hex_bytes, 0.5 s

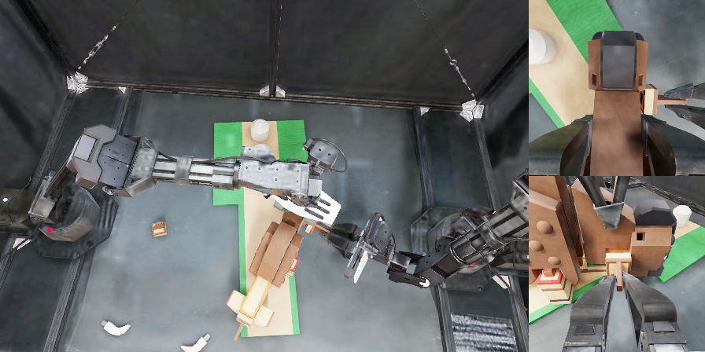R 145 773 240, -84 26 48, 50 1 87, 5. L 81 721 268, 8 99 15, 87 0 -49, 39. Camera 867, 1 90 44, 100 -1 0

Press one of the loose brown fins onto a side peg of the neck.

811802850800800800FFF7F57FE80A8127FB801FFA
